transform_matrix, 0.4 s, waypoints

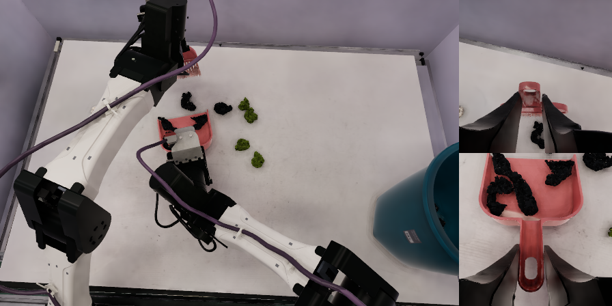R 368 105 67, 83 21 -52, 25 -97 1, 25. L 625 162 222, 90 22 -39, 24 -97 1, 21. Camera 147 2 763, 34 1 -94, 4 -100 1
right matrix: 0.500 0.253 0.828 0.368 0.140 -0.967 0.211 0.105 0.855 0.010 -0.519 0.067; gripper: 0.025
left matrix: 0.373 0.241 0.896 0.625 0.098 -0.971 0.220 0.162 0.923 0.005 -0.386 0.222; gripper: 0.021

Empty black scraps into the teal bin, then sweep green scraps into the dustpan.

right matrix: 0.497 0.254 0.830 0.368 0.138 -0.967 0.213 0.105 0.857 0.008 -0.515 0.064; gripper: 0.000
left matrix: 0.372 0.246 0.895 0.625 0.099 -0.969 0.225 0.162 0.923 0.005 -0.385 0.197; gripper: 0.000
